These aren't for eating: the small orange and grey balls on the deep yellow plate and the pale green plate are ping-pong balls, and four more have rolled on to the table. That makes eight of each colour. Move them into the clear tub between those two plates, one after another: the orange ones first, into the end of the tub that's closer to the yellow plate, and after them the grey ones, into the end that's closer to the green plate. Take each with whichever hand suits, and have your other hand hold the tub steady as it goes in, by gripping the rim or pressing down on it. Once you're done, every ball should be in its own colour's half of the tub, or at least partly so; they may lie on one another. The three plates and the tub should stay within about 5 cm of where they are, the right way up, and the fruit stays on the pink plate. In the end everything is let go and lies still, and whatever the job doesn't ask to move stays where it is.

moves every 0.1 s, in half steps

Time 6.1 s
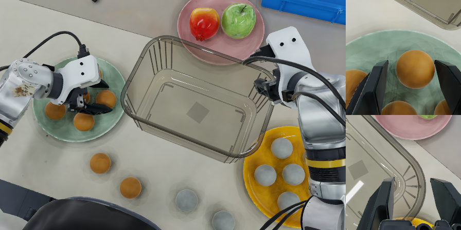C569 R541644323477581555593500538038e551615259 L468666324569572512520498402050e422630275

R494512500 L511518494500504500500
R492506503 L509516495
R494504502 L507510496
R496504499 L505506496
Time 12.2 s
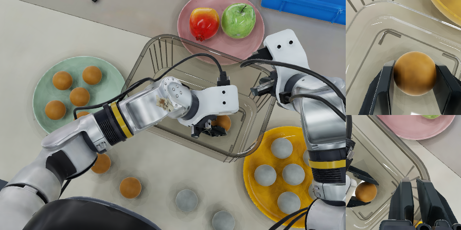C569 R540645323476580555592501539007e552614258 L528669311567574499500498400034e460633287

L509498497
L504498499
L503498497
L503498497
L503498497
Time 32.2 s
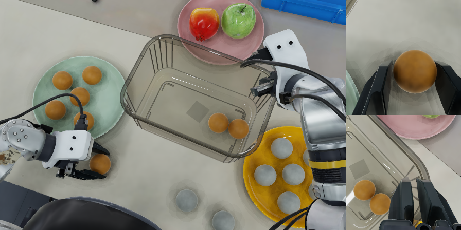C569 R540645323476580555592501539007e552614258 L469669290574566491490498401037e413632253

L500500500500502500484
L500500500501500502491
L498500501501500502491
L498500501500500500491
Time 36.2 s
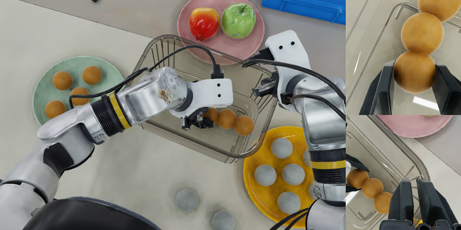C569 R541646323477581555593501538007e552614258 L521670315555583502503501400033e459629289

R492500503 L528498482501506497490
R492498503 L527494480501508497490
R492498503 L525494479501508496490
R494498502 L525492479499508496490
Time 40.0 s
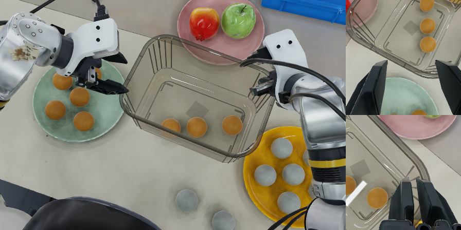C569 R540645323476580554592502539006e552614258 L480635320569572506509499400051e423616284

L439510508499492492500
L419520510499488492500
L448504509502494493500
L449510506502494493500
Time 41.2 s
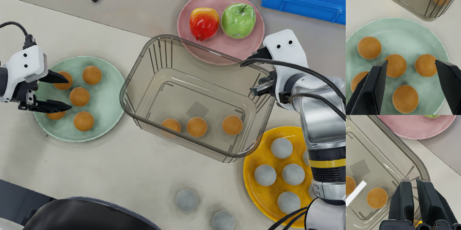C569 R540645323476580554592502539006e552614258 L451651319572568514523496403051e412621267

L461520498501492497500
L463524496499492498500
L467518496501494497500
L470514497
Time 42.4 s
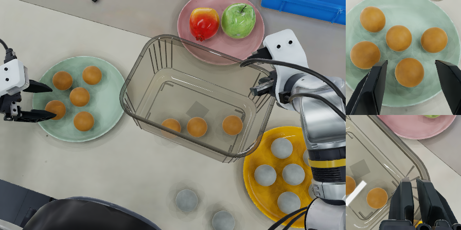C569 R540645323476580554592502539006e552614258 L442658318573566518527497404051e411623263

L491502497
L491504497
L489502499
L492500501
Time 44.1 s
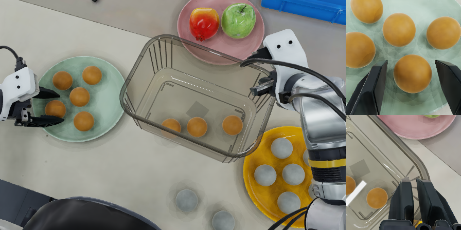C569 R540645323476580554592502539006e552614258 L444666318573566519529496404051e412626264

L506522500
L506520498
L506514498
L502508499
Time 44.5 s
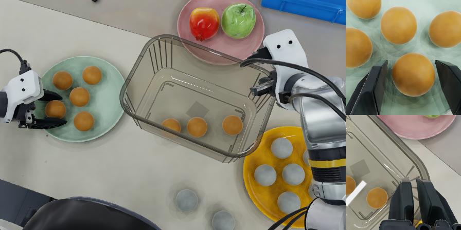C569 R540645323476580554592502539006e552614258 L444668318572567519529497404051e413627264

L502504499
L504504499
L504504499
L503504497
L501504497
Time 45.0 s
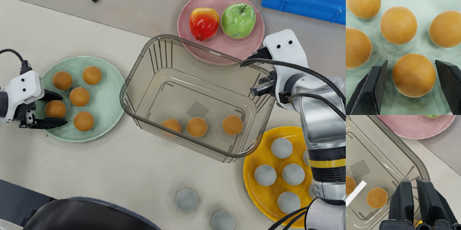C569 R540645323476580554592502539006e552614258 L445668318572567519529497404051e413627264

hold
hold
hold
hold
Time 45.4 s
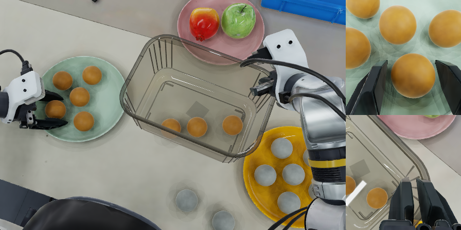C569 R540645323476580554592502539006e552614258 L445668318572567519528496404051e413627264

L500500500500500500473
L500500500500500500473
L500500500500500500484
L500500500500500500491
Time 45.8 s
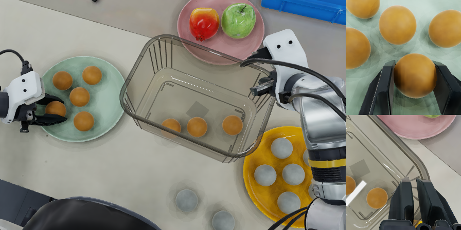C569 R540645323476580554592502539006e552614258 L445668318572567519528496404034e413627265

L500500500500500500491
L500500500500500500491
L517470507499504498490
L534442512499508498490
L559412518499512496490
L574398520499516496490
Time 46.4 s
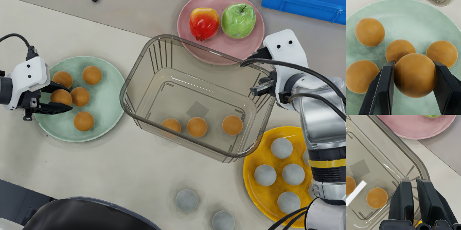C569 R540645323476580554592502539006e552614258 L451658322573567516523498403034e413623268

L587396515497516497490
L591404508496516499490
L597414499496514499490
L600422496496514501490
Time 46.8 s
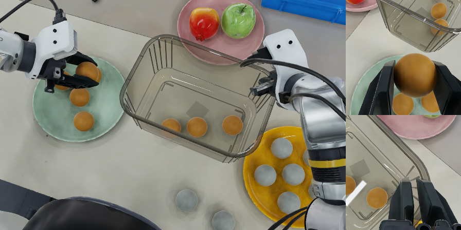C569 R540645323476580554592502539006e552614258 L469639324575565509513499401034e418618278

L592452491494512502490
L583474489495508504490
L576490487496506506490
L552492491497504505490
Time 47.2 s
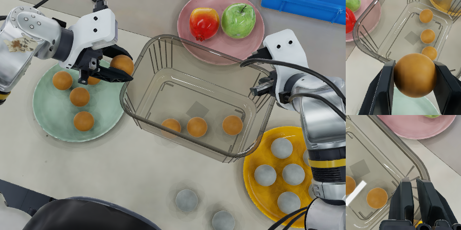C569 R540645323476580554592502539006e552614258 L484633323575566503506497400034e426616286

L552506491499504504490
L561520492499504504490
L577522489502506506490
L555516494502504506490
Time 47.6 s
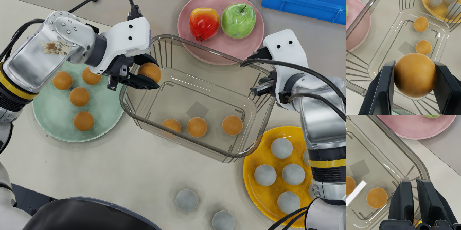C569 R540645323476580554592502539006e552614258 L495636320574567499502496400034e433618290

L547524495502500506490
L555532494504500505490
L568538488504504505490
L549524496506502504490
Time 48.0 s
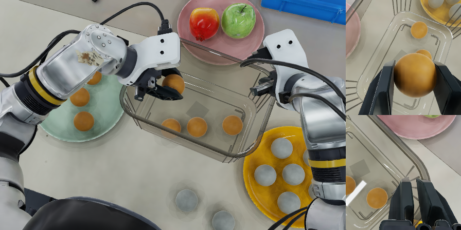C569 R540645323476580554592502539006e552614258 L505642318572569498500496400034e440621292

L545528496504500505490
L552534491504500505490
L563542485504502507490
L546530493506502506490
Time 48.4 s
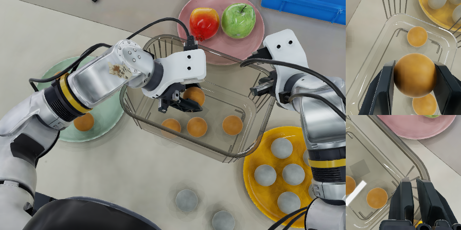C569 R540645323476580554592502539006e552614258 L514650315570571497499496400034e448625292

L546532491506502504490
L549538490506502504490
L558544485506502504490
L543534490506502504490
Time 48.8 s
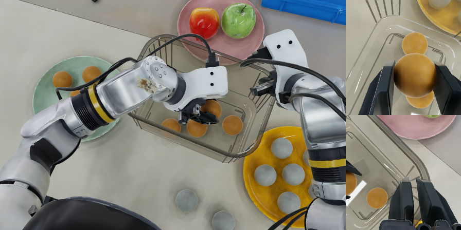C569 R540645323476580554592502539006e552614258 L522658312568573497499497400034e454628290

L528532497507500502490
L518532498
L516526497
L514522497
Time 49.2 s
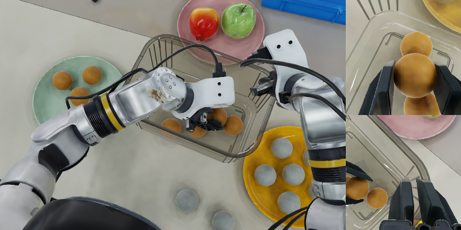C569 R540645323476580554592502539006e552614258 L525664312567574498500498400034e457630289

L514518497
L515518495
L513514496
L513510496
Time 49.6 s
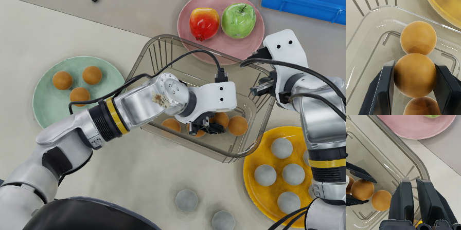C569 R540645323476580554592502539006e552614258 L526667312567574499500498400034e458631288

L515506493503504501490
L516506492
L517506494
L518498496
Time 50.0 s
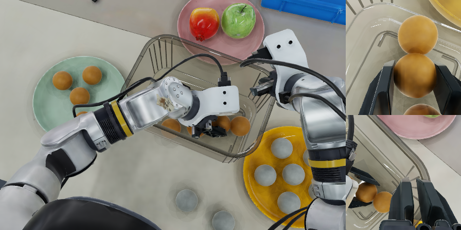C569 R540645323476580554592502539006e552614258 L528670311567574498499498400034e460632287

L512496498
L508496497
L508494497
L508494497
L508494497
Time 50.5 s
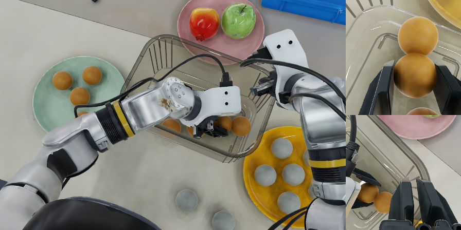C569 R540645323476580554592502539006e552614258 L528670311567575498499499400034e461632287

L507494496
L506494498
L506494498
L504496499
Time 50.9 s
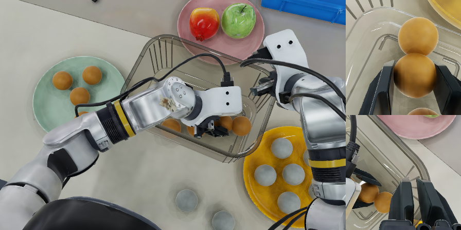C569 R540645323476580554592501539006e552614258 L528669311566575499499500400034e461631287

hold
hold
hold
L502498499500500500519
L502498499500500500519
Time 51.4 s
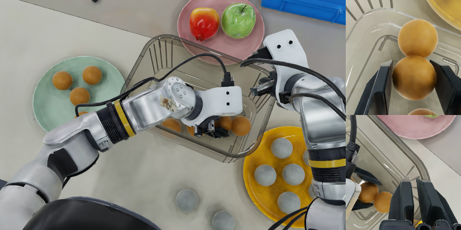C569 R540645323476580554592501539006e552614258 L529669310567574499498500400044e461631287

L500500500500500500513
L496502501
L496502501
L496502501
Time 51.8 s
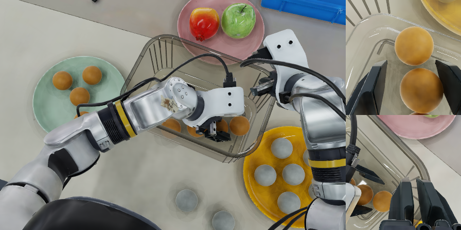C569 R540645323476580554592501539006e552614258 L530668310567574498498500400052e461631287

L496504501
L485478501
L475454502
L460432507
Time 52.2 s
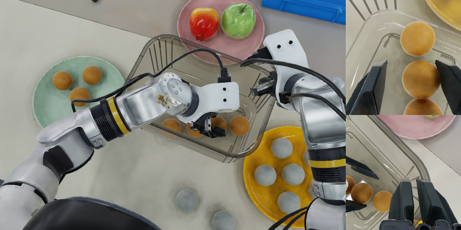C569 R540645323476580554592501539006e552614258 L526664312566575500499501400052e458630289

L451426510497504497500
L427418522497504497500
L417412523496506495500
L404410528498506494500
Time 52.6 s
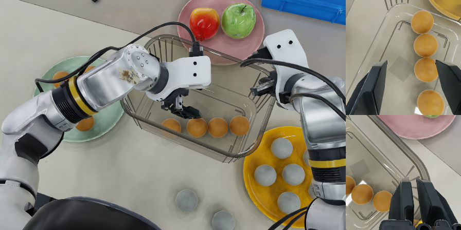C569 R540645323476580554592501539006e552614258 L511651317566575499498500400052e447623292

L403410526498506494500
L414424520501506496500
L432438512500506494500
L435448513
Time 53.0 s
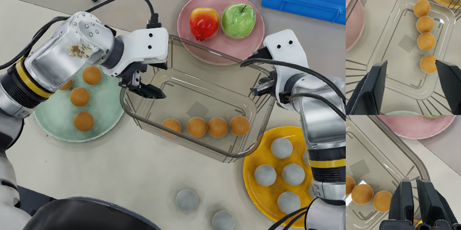C569 R540645323476580554592501539006e552614258 L496640321566575497496500400052e435616292

L453462509
L445476512497500499500
L435486513
L418486519
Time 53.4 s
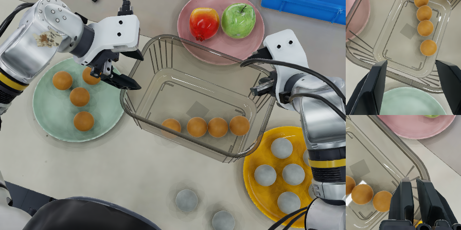C569 R540645323476580554592501539006e552614258 L485636323566575496495499400052e429613289

L441488513
L445504512502498499500
L438520510501496502500
L424530513501494504500
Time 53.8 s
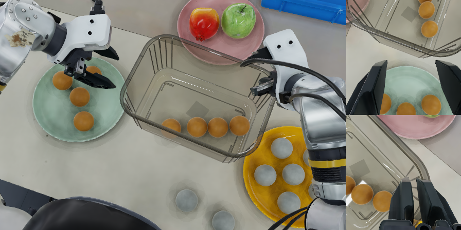C569 R540645323476580554592501539006e552614258 L474639324565576496496498400052e424612286

L445520512e475488481
L449528511503498501500e477490482
L446540508501496502500
L441552505501494502500
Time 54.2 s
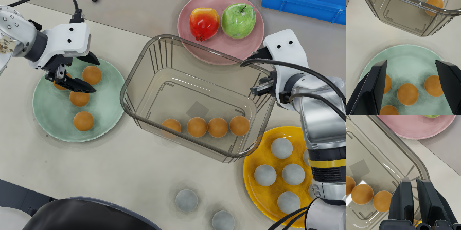C569 R540645323476580554592501539006e552614258 L464646324562578497497498400052e420612282

L449538506503494501500
L460530507504496501500
L465526508504496501500
L464528506503494503500
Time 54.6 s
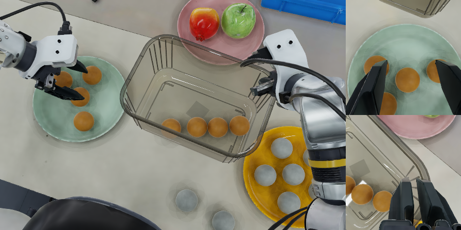C569 R540645323476580554592501539006e552614258 L458652324562579498498498400052e418614280

L470522506503494503500
L474518504503494501500
L478514505
L480512504
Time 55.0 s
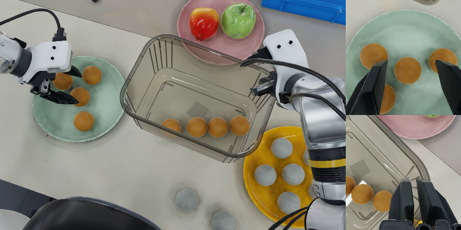C569 R540645323476580554592501539006e552614258 L455656324561579499499499400052e418615279

L480510504
L480512503501496502500
L480512503e497492497
L484510503e497492499
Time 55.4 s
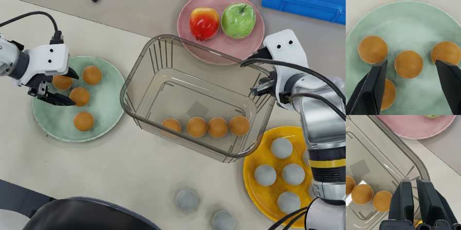C569 R540645323476580554592501539006e552614258 L453658324560580499500499400052e418615279

L488504502
L492500503
L493496504
L494496506
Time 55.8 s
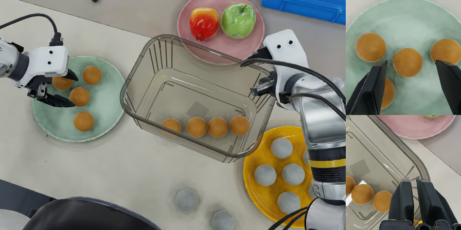C569 R540645323476580554592501539006e552614258 L452659324560580499500499400052e417615279

L493496504
L495496504
L497498503
hold
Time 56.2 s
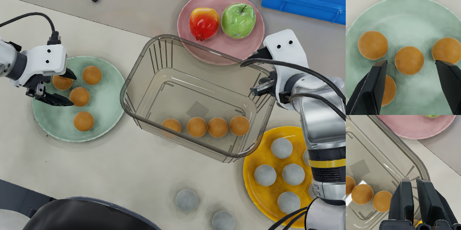C569 R540645323476580554592501539006e552614258 L452659324560580500501499400052e417614279

hold
hold
hold
L508518497
L512530498
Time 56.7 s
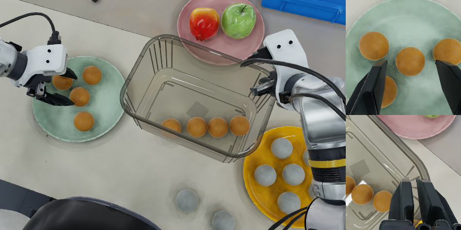C569 R540645323476580554592501539006e552614258 L452659325561579500501500400052e418615279

L512538498
L508536499499502504500
L504530499
L502526499
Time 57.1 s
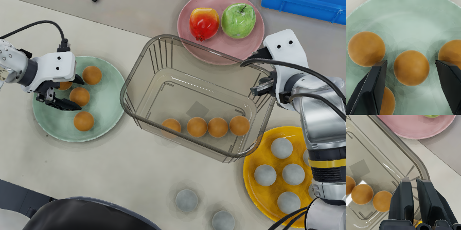C569 R540645323476580554592501539006e552614258 L454665324560580500501499400052e419618280

L504520501
L506520498
L504520499
L504518499
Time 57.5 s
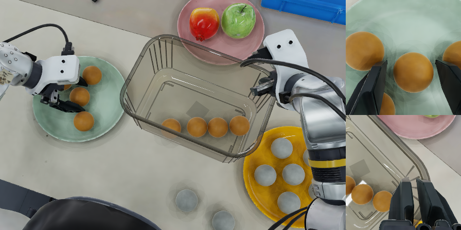C569 R540645323476580554592501539006e552614258 L455668324560580500501500400052e420620280

L502514499
L501508497
L499506498
L501504497
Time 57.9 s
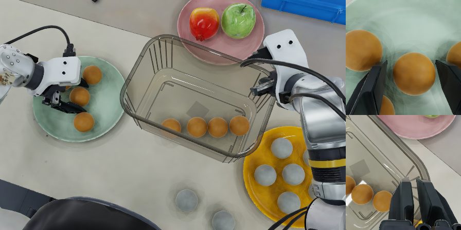C569 R540645323476580554592501539006e552614258 L456669324560580500501500400052e421620280

L499504498
L499504498
hold
hold
hold
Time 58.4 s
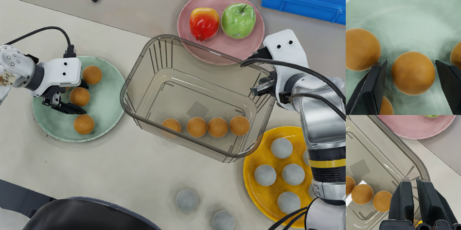C569 R540645323476580554592501539006e552614258 L455669324560580500500499400052e421620280

hold
hold
hold
hold
L500500500502500499472
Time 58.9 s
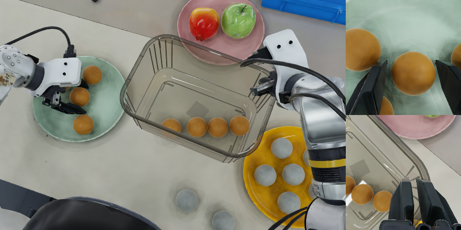C569 R540645323476580554592501539006e552614258 L455669324560580500500499400046e421620280

L500500500500500500472
L500500500500500500484
L500500500500500500491
L500500500500500500491
L500500500500500500491
L515468499499502498490
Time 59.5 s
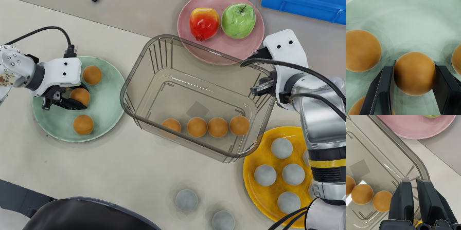C569 R540645323476580554592501539006e552614258 L456669324559580500500500400033e421620281

L527438499497506497490
L550402504496506493490
L564388508494506489490
L571384510494504489490
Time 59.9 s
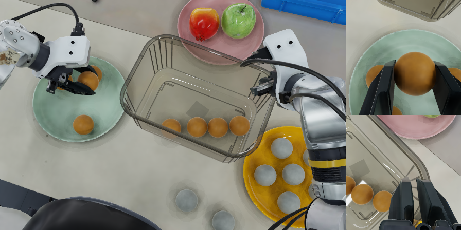C569 R540645323476580554592501539006e552614258 L464652326562578497496500400033e422614284

L573386509495504491490
L586402505496502493490
L599420501496500493490
L594460496
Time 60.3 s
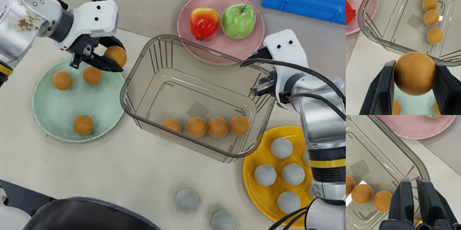C569 R540645323476580554592501539006e552614258 L481634328567574495493499400033e429609290

L583492497
L578510495
L554506499
L552518497
